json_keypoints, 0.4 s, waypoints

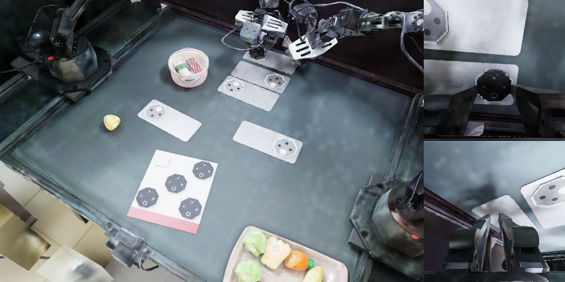R 362 -73 35, 27 47 -84, -86 51 1, 10. L 358 49 26, 0 2 -100, -12 99 2, 45. Camera -434 -263 683, 51 31 -81, 52 -86 0
{"right": {"points": [329.6, -129.0, 136.2, 374.7, -80.6, 34.9, 348.9, -65.4, 35.2]}, "left": {"points": [358.0, 46.6, 146.0, 353.8, 81.3, 26.6, 361.7, 16.4, 25.4]}}

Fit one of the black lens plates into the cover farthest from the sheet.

{"right": {"points": [334.1, -125.4, 131.2, 379.5, -76.3, 30.5, 354.1, -61.3, 30.7]}, "left": {"points": [361.9, 46.8, 148.1, 361.0, 76.8, 27.9, 364.0, 15.8, 28.2]}}
